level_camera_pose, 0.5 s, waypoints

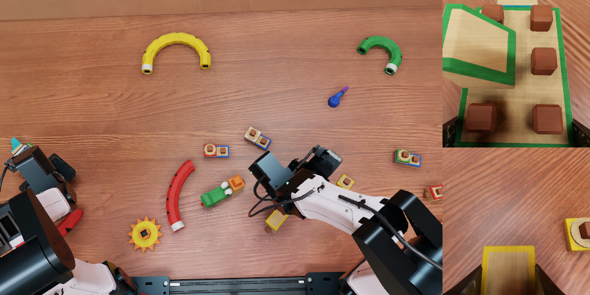R 212 866 246, 50 71 50, 73 -3 -68, 31. L -449 886 253, -54 72 43, 64 1 77, 63. Camera 908, -1 94 34, 100 1 0
R553716312550571550573497432031 L388721313446572543564501577063

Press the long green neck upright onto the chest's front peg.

R551699312530580552574515435000 L393700314450570551575506566022
